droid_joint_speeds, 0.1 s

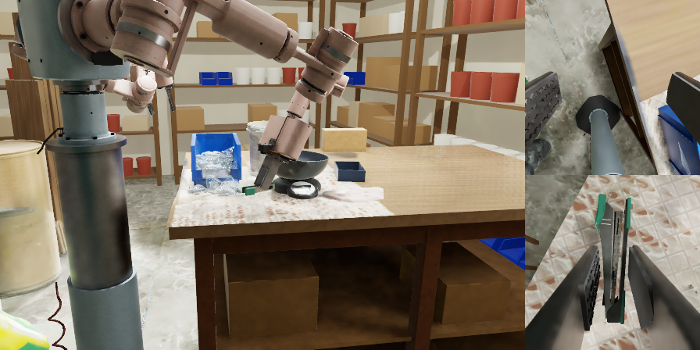R joints -24 74 27 -57 81 115 -133, 356 -253 75, -50 6 -86, 12 99 0, 21. L joints 23 108 58 102 -130 133 9, 421 408 210, 27 -2 -96, 61 -77 19, 82. Camera -337 -1052 387, 63 73 -26, 76 -66 0

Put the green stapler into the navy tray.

[0.02, -0.35, 0.28, -0.45, 0.38, 0.01, 0.83, 0.81, 0.00, 0.00, 0.00, 0.00, 0.00, 0.00, 0.00, 0.01]
